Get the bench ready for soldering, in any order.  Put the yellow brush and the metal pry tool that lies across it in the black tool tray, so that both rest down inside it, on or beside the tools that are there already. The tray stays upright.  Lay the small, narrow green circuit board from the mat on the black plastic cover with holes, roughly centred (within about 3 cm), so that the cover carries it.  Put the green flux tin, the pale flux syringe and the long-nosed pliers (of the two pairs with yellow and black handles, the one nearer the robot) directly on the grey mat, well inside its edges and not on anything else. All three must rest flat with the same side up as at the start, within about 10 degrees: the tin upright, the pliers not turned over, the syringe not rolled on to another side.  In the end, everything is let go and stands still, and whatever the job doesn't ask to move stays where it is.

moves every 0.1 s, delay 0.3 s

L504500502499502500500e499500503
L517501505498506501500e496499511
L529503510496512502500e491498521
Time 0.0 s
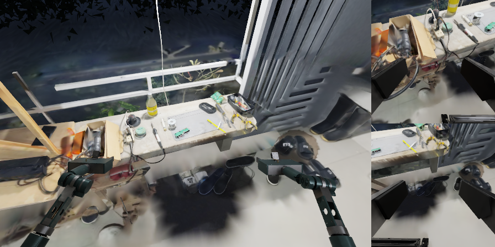C545 R600689378498567574600501502080e606644239 L396688379499567574600504498080e389644241 E500545

L539504512493519504500e488496531
L544502513492523506500e484493539
L547502510492527506500e481488545
L545502504491530508500e479484548
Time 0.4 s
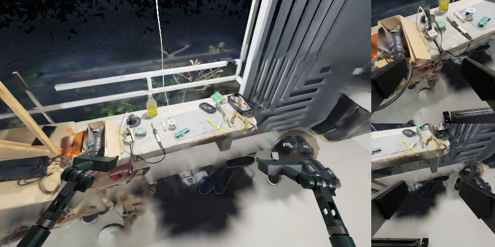C545 R600689378498567574600501502080e606644239 L406689383509572569598506480080e385643249 E500545

L537502498490532510500e479479550
L529500494490533510500e479475550
L516499489489531511500e480472547
L505495487490529510500e481469543
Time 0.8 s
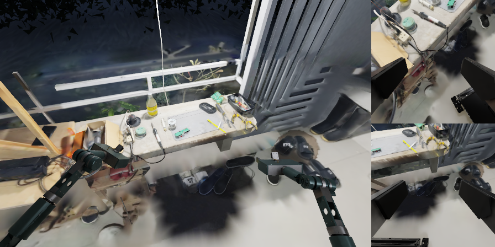C545 R600689378498567574600501502080e606644239 L425691385527583549578511438080e377636268 E500545

L498495485490527508500e482470536
L491493487491523507500e485471531
L490493487493519506500e488475523
L491494490495513504500e491481516
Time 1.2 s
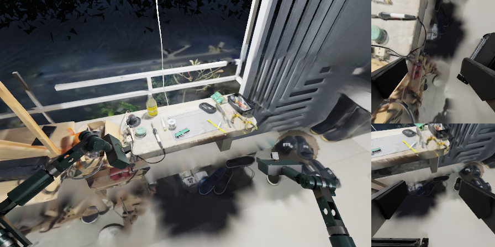C545 R600689378498567574600501502080e606644239 L428691379530592524546508412080e369626284 E500545

L495496494497507502500e496489509
L499498497498503501500e500496504
L503500498
L503501498
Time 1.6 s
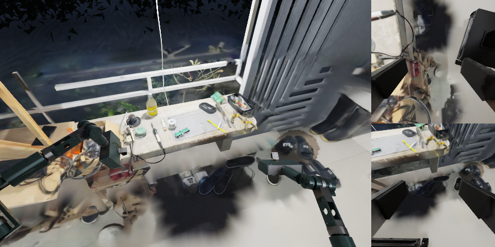C545 R600689378498567574600501502080e606644239 L423689375526596508523502403080e364616293 E500545

L503500498
L503500498
L504501498
L502501499
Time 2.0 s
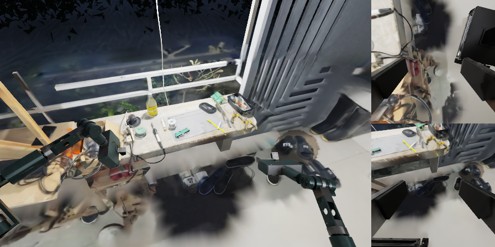C545 R600689378498567574600501502080e606644239 L422688374526596506522501402080e363615294 E500545

hold
B505499501
B510498502
B515497502
B518496502
B519495503
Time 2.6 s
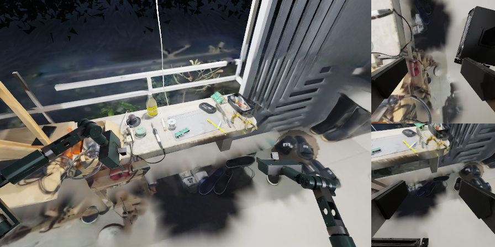C545 R600689379498567574600501502080e606644239 L423688374526596506522500402080e364615295 E500545

B519495503
B518495503
B518495503
B518495504
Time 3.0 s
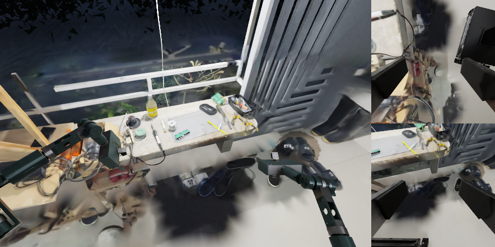C545 R598690376497567574600501502080e605646236 L422690371526596506522500402080e362616291 E500545

B519495504
B519495503
B519495503
B519495503
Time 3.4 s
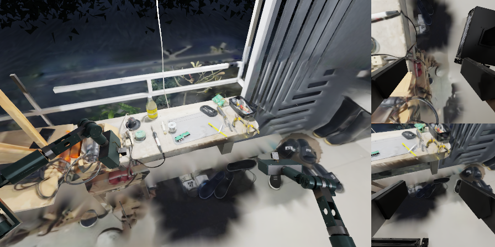C545 R602686374497567574600501503080e610641234 L425685367526596506523500403080e367612287 E500545

B518495503
B518495504
B518494504
B519494504
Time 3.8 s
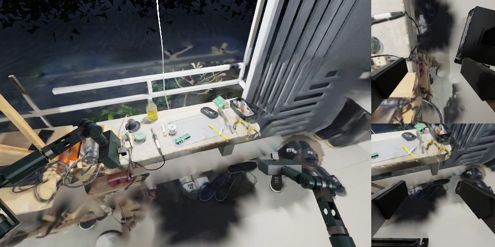C545 R600690374498567574600501502080e606645234 L423689369526596506522500402080e364616290 E500545

B519494503
B519495503
B519495503
B518495503
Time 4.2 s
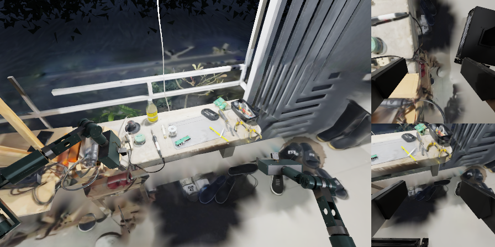C545 R602689375498567574600501502080e608644235 L425688371526596506521500402080e365615291 E500545

B518495503
B518495503
B519495503
B519495504
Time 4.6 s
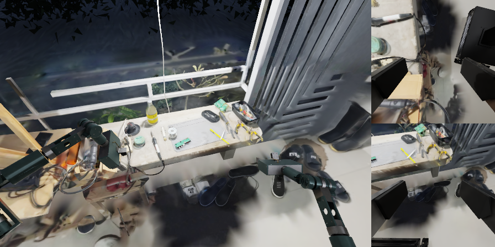C545 R602691373498567574600501501080e607647233 L425691369526596506521500402080e365617290 E500545

B519495504
B519495503
B518495503
B518495503
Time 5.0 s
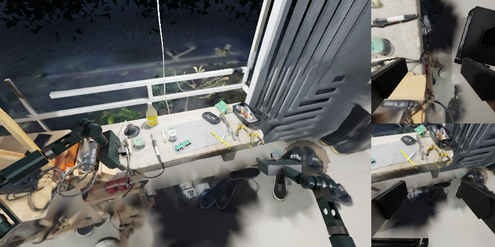C545 R602691376498567574600501502080e607646237 L425690373526596506521500402080e365617293 E500545

B518494503
B518494504
B519494504
B519495503
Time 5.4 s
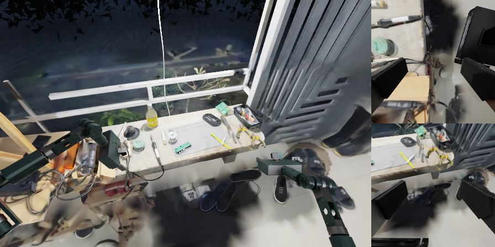C545 R598691378497567574600501503080e605646239 L421690373526596506522500402080e362617293 E500545

B519495503
B519495503
B518495503
B518495504
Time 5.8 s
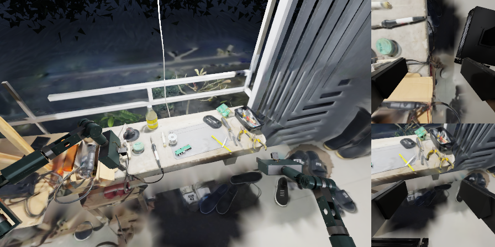C545 R602691375497567574600501503080e609647235 L426691369526596506522500402080e367617289 E500545

B518495504
B519495503
B519495503
B519495503
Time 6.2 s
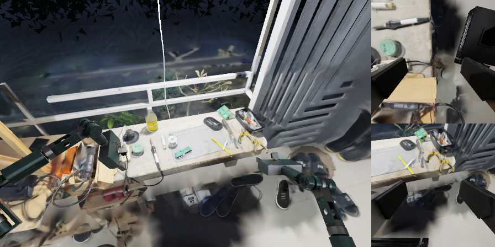C545 R600691380498567574600501502080e606646240 L423690376526596506521500402080e364617297 E500545

B519495503
B518495504
B518494504
B518494503
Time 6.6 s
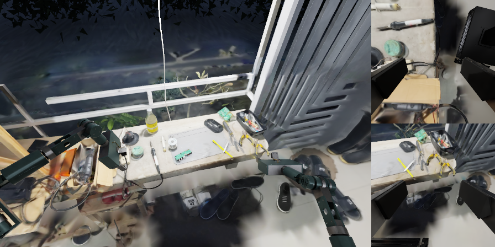C545 R602688379497567574600501503080e610643239 L426687372526596506523500403080e367614292 E500545

B518494503
B519495503
B519495503
B519495503
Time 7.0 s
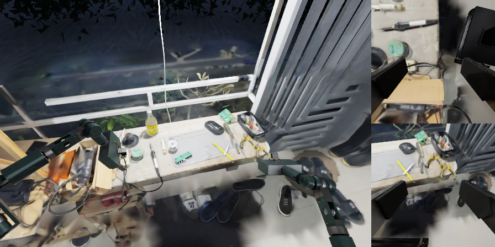C545 R603688375499567574600501501080e608643235 L427687373526596506520500402080e366614294 E500545

B519495504
B518495504
B518495503
B518495503
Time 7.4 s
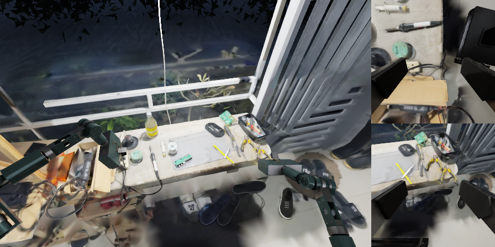C545 R606690376498567574600501501080e611645236 L429689373526596506521500402080e369616293 E500545

B518495503
B519495503
B519495504
B519494504
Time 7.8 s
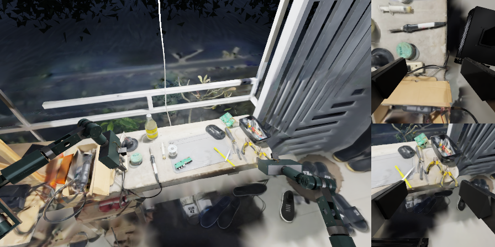C545 R601689378498567574600501502080e607644238 L424688373526596506522500402080e365615294 E500545

B519494503
B518494503
B518495503
B518495503
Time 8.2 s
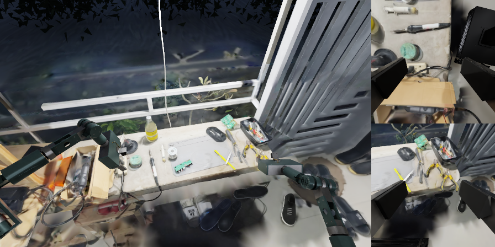C544 R599692379498567574600501502080e606648239 L422692374526596506522500402080e363618295 E500545

B518495503
B519495503
B519495503
B519495504
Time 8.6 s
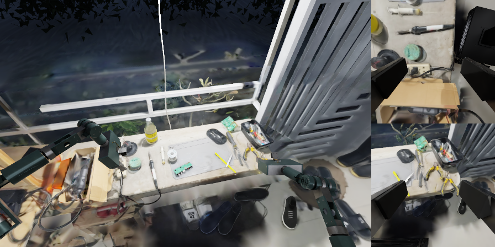C545 R601690379498567574600501502080e607645239 L424689374526596506522500402080e365616294 E500545

B519495504
B518495503
B518494503
B518494503
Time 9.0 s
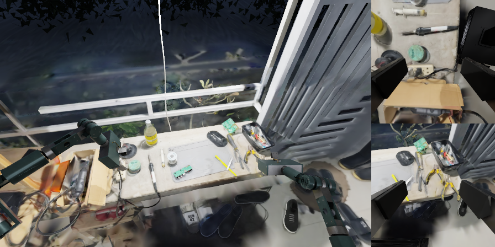C545 R601688370498567574600501501080e606643230 L424687367526596506521500402080e364614288 E500545

B518494504
B519495504
B519495503
B519495503
